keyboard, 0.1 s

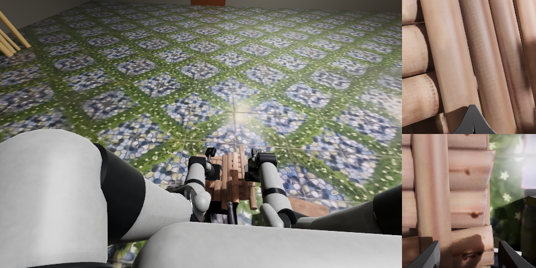R 257 735 452, 4 94 33, 99 -1 -11, 40. L 100 747 473, 53 78 34, 84 -44 -32, 0. Base. Camera 1088, 2 71 71, 100 -2 0

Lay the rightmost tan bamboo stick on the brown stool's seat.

R> a4 f2 s2 x1 L> w1
